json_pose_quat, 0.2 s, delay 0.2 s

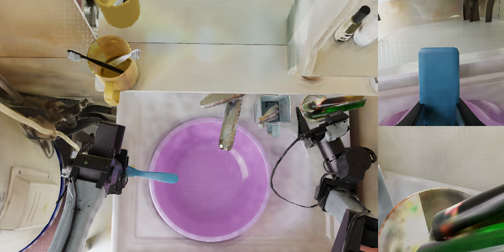R 524 -302 73, 93 34 -14, 35 -94 3, 72. L 361 182 82, 8 -1 -100, 99 -12 8, 25. Camera 290 -2 1139, 17 1 -99, 1 -100 -1
{"right": {"position": [0.524, -0.302, 0.073], "rotation": [0.106, -0.740, -0.143, -0.648], "gripper": 0.072}, "left": {"position": [0.361, 0.182, 0.082], "rotation": [0.030, 0.750, 0.661, 0.026], "gripper": 0.025}}

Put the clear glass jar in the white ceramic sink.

{"right": {"position": [0.524, -0.302, 0.057], "rotation": [0.105, -0.741, -0.142, -0.648], "gripper": 0.066}, "left": {"position": [0.361, 0.181, 0.081], "rotation": [0.031, 0.750, 0.660, 0.026], "gripper": 0.000}}
